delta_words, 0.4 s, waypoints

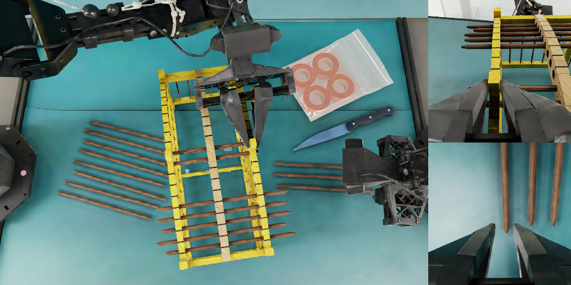R 303 653 108, -7 100 -1, 8 2 100, 15. L 56 504 159, 15 31 -94, -99 2 -15, 9. Camera 694, -1 96 29, 100 1 0

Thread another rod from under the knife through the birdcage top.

R right 9 down 18 tipright 2 open 1 L left 1 down 12 tipaway 1 tipleft 1 close 9
